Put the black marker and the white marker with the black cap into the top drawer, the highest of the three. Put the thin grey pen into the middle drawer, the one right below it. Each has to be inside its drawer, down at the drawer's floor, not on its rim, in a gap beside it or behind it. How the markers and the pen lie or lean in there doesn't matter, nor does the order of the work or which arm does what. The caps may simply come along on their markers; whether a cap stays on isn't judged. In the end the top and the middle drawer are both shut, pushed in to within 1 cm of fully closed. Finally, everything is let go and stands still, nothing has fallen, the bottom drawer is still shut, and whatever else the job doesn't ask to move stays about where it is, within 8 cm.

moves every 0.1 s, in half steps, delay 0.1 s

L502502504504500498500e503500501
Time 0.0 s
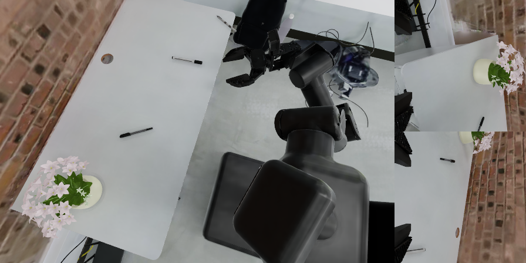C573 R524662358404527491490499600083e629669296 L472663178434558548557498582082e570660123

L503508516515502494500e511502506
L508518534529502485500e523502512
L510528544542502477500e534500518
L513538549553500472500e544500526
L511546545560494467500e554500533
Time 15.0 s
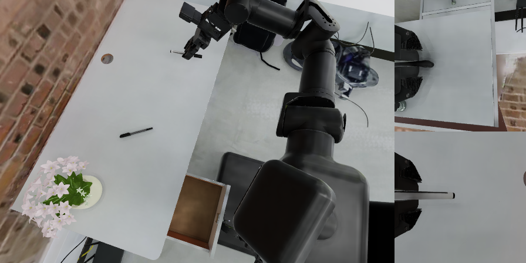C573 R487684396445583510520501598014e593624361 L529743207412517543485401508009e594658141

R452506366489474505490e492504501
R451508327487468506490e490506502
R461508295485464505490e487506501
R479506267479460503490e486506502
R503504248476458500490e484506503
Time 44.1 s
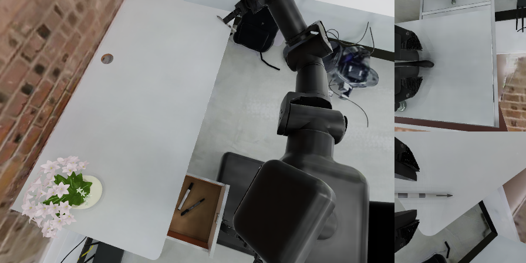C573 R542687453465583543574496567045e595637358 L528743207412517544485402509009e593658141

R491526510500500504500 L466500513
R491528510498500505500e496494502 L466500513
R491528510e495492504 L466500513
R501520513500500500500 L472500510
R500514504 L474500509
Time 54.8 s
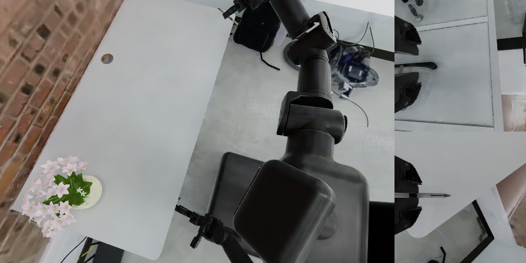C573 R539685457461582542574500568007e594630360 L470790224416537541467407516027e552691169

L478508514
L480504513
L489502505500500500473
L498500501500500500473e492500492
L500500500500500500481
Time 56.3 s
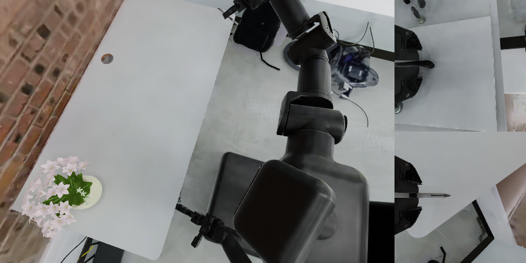C573 R539685457461582542574500568007e594630360 L473791225416535542468406516009e550691170

L533502490e508496479
L535502489e506496480
L535500491
L535500489
L536502488
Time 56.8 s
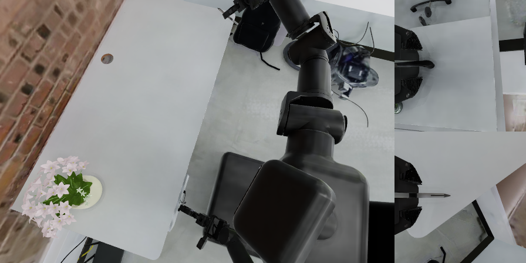C573 R539685457461582542574500568007e594630360 L480791222416535542468406516009e552690167

L535502489
L535502489
L536502488
L535502489
L535502489
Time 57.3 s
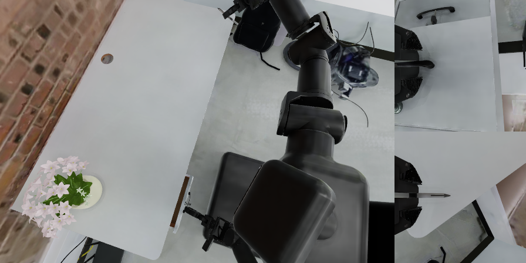C573 R539685457461582542574500568007e594630360 L487791220416535542469406515009e556689166

L535502489e506496484
L536502488e506496484
L535502491
L535500491
L539502489
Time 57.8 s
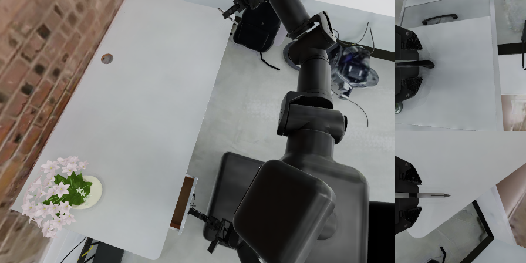C573 R539685457461582542574500568007e594630360 L494791218416535542469406516009e558689164

L539502489
L535502489
L535502489
L537502490
L537502490
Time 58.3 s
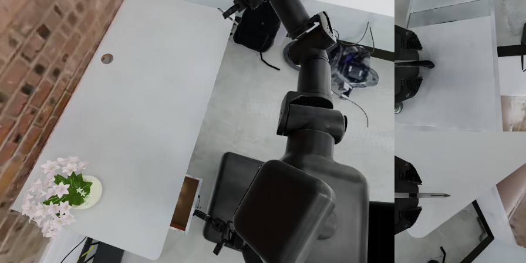C573 R539685457461582542574500568007e594630360 L501791216416535542469406516009e561688163

L537502490e507496491
L537502490e507496491
L537502490
L536502488
L537502490
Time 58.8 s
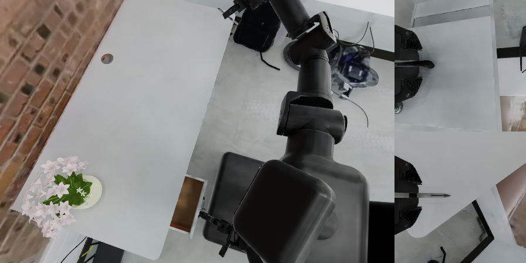C573 R539685457461582542574500568007e594630360 L508791214416535542469406516009e563687163

L533502490
L531502491
L529502492
L527502492
L525502493
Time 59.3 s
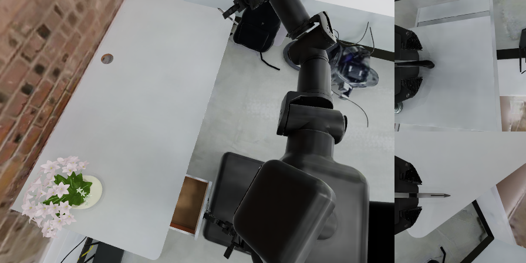C573 R539684457461582542574500568007e594630360 L514791212416535542469406516009e565687163

L524502494
L524502494e499498494
L522502495e499498492
L518502496
L515502495
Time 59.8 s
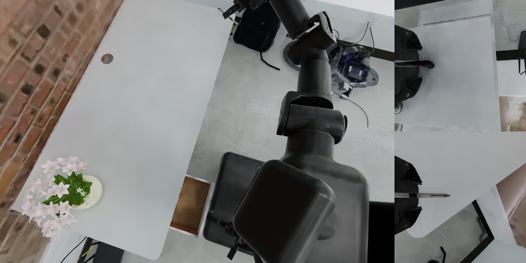C573 R539684457461582542574500568007e594630360 L517791211416535542469406515009e565687163

L515502495
L517502495
L517502495
L517502495
L517502495
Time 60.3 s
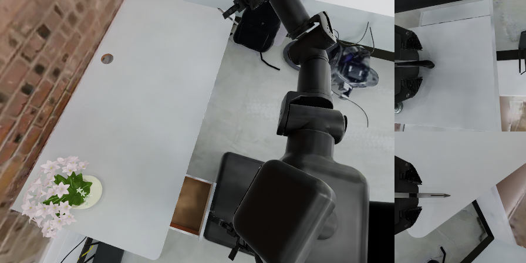C573 R539684457461582542574500568007e594630360 L519791211416535542469406516009e566687163

L517502495
L517502495
L517502495
L519502494
L517502495
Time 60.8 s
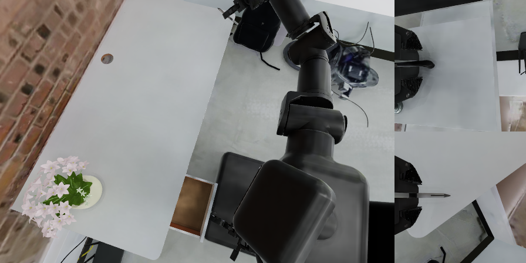C573 R539684457461582542574500568007e594630360 L521791210416535542469406516009e566687164

L514502496e497500493
L510502498e494500492
L504502500
L504502500
L504502500
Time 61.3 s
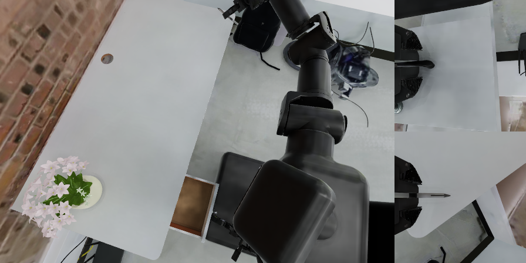C573 R539684457461582542574500568007e594630360 L523791210416535542469406516009e566687164

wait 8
R490500491498496501494e500500500
R460496467496486502494e500500500
R420492432493470505494e504502498
R389492391488454507494e505502498
R376498347484444507494e507504497
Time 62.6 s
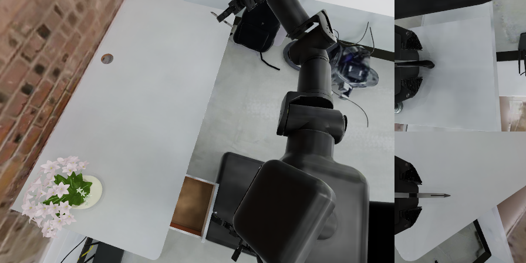C573 R528683447453582533563506577007e594630360 L523791210416535542469406516009e565687164

R377504303478434505494e509504496
R393510261470426502494e509504496
R426516231464422498494e509504496
R466516212461422495494e513504494
R508510208459424492494e513504494
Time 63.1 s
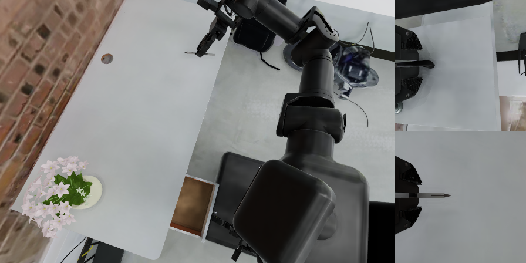C573 R503684390445581477507531595007e596631359 L523791210416535542469406516009e565687164

R547502222457426486494e511504495
R573490248458432483494e509502496
R589486284461442485494e509502496
R591480329467452484494e509502496
R576482379475464487494e505502498
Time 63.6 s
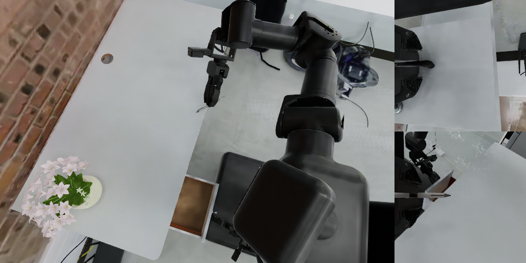C573 R517681327483566427463565567007e599631358 L523791210416535542469406516009e565687164

R548488431486478493494e504500498
R521496473494492496494e502500499
R506498493
hold
hold
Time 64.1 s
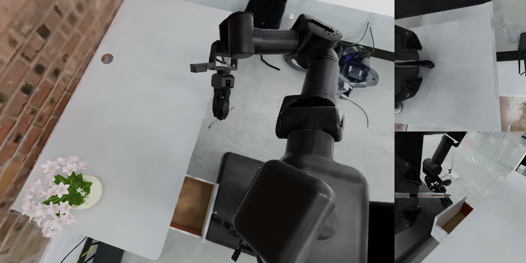C573 R525679315496559419459572555007e601632357 L523791210416535542469406516009e565687164

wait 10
R499514498e503506497
R500548491498504505494e518528486
R501594478498510510494e539556470
R507630456494514511494e553578451
R507646427489516516494e562590432
R503646396488522518494e568592411
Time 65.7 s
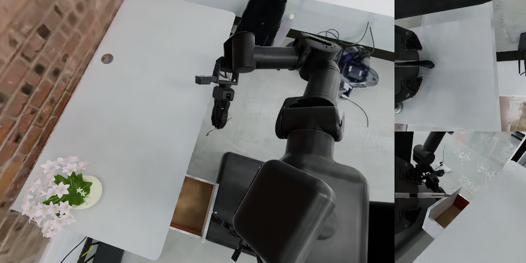C573 R524704307482556419456569557007e610646347 L523791210416535542469406516009e565687164

R497628373486526519494e567586394
R487600360485528520494e563574385
R478568359485530520494e553558385
R472538375486528517494e543542394
R475516402489524514494e529528417
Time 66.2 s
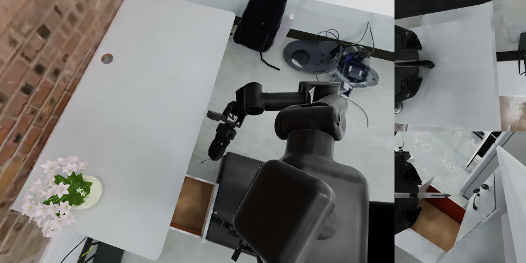C573 R519726279455543422459568561007e623663324 L523791210416535542469406516009e565687164

R481504441493516509494e519514448
R496502476496506502494e508504479
hold
hold
hold
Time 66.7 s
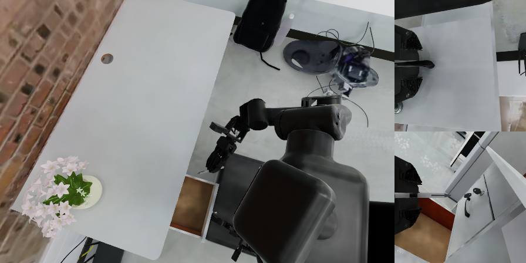C573 R516727268446537424461569561007e626666314 L523791210416535542469406516009e565687164

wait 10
R497506497e497504499
R486524493501504497494e489514494
R472552482501510493494e477528486
R461578467500512491494e461542480
R453598448501510487494e446552476
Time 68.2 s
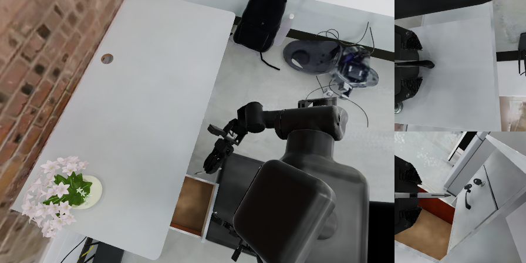C573 R512735266443540428466569565008e622670312 L523791210416535542469406516009e565687164

R451612428504508483494e432560473
R451618408506504484494e419560470
R456622390511498484494e408558470
R463622381517492484494e397552469
R470616382524486485494e391544469
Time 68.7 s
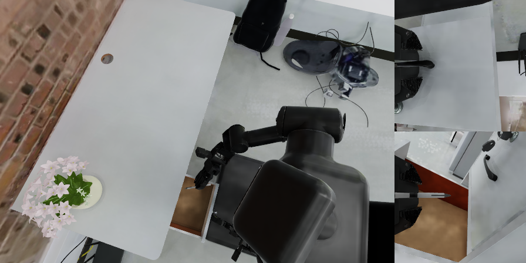C573 R500764247446553435479567572008e604683305 L523791210416535542469406516009e565687164

R478610394530482489494e389534470
R481602417537480495494e390524474
R484590444540478498494e397514475
R482578469542478501494e405508476
R476564491540480507494e415502480
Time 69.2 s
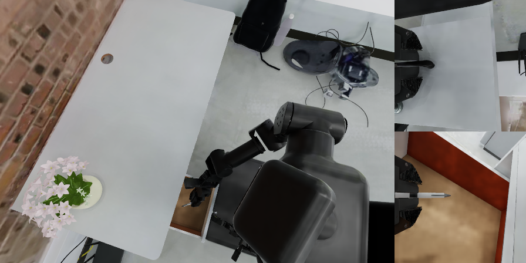C573 R494790227458575448472543586008e579691298 L523791210416535542469406516009e565687164

R476550506534482509494e430498485
R480536513527486508494e450496489
R485520511517492504494e468496492
R493508505507496501494e485498496
hold
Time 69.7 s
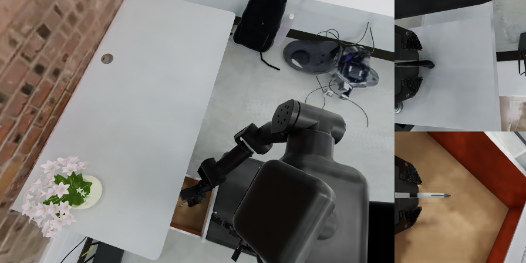C573 R489799229459583462461521590008e565690295 L523791210416535542469406516009e565687164

hold
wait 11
R500510500
R500520500
R502526499
R501524502
